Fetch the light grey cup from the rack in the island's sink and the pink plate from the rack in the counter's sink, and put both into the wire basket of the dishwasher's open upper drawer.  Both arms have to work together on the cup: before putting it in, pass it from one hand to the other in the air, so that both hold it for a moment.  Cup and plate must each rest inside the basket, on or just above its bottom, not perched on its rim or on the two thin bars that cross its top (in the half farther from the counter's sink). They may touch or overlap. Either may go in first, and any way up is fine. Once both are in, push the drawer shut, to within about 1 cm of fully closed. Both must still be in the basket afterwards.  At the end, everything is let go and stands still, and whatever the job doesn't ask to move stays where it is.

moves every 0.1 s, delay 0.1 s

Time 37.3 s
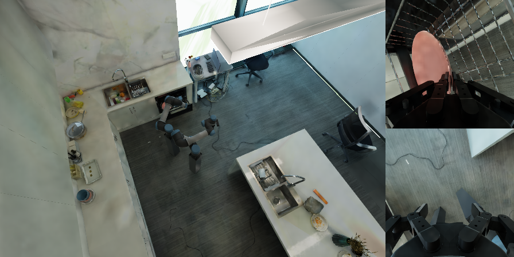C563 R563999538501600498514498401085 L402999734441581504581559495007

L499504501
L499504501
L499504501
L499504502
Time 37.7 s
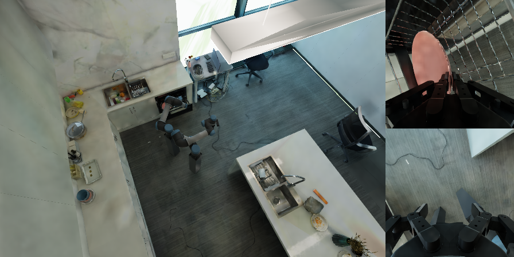C563 R563999538501600498514498401085 L402999735441581504581559495007

L498504502
L499504501
L499503501
L499502500
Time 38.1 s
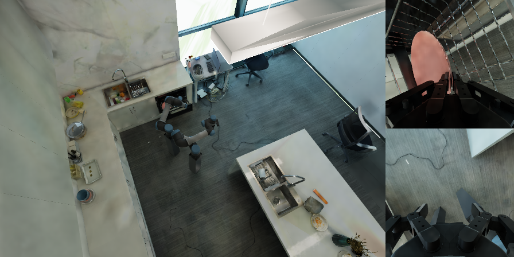C563 R563999538501600498514498401085 L402999735441581504581559495007

hold
hold
hold
L500501499500500500529
L500501499500500500529
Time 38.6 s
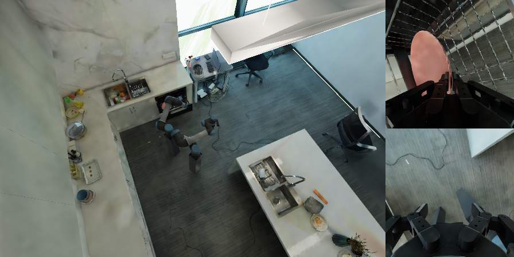C563 R563999538501600498514498401085 L401999735441581504581559495007

L500501499500500500529
L500500499500500500529
L502494499500500500518
L503488499500500500505
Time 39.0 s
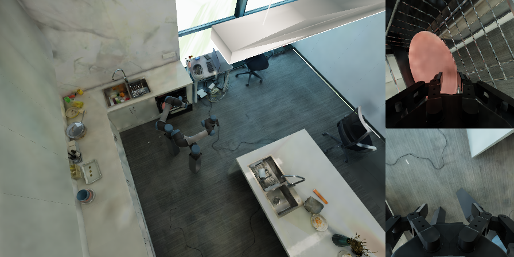C563 R563999538501600498514498401085 L401999735441581504581559495034

L505482499
L507477499
L508475499
L508477500
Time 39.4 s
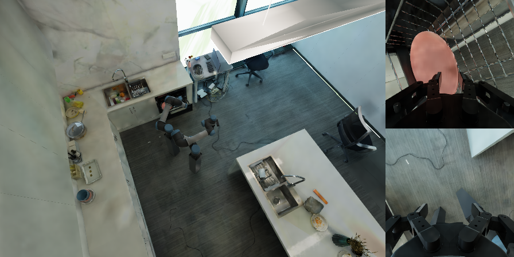C563 R563999538501600498514498401085 L402999734441581503581559495035

L508477500
L508476500
L509475500
L509473500
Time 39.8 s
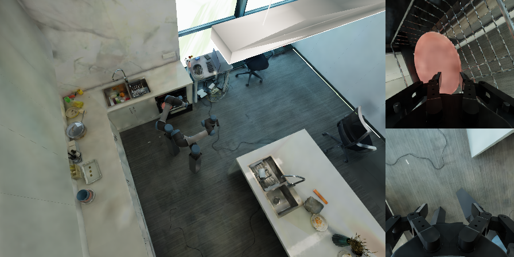C563 R563999538501600498514498401085 L403999734441581503581559495035

L510473499
L508476500
L507482500
L505487501
